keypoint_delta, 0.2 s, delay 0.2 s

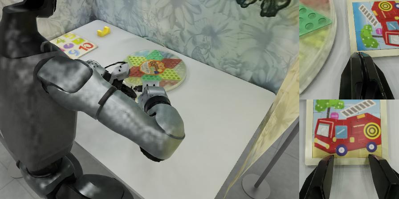R 6 559 508, 3 83 56, 100 -1 -4, 41. L -56 565 605, 81 58 -9, -11 0 -99, 0. Camera 579, 0 70 72, 100 0 0

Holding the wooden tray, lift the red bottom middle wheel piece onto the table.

R499503502505499501496499501 L498506500497502498497503498
